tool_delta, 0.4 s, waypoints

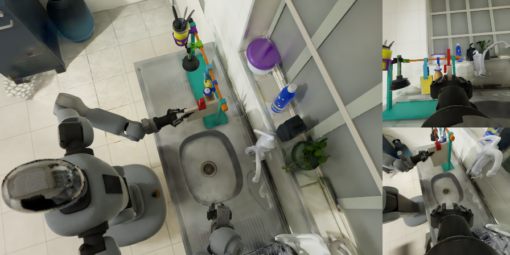R 104 1145 17, 2 91 42, 100 0 -4, 27. L 0 1226 453, 94 -18 30, 31 6 -95, 17. Camera 1444, 0 96 29, 100 0 0

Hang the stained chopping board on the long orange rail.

R495506492499500501501 L501501561502499494483
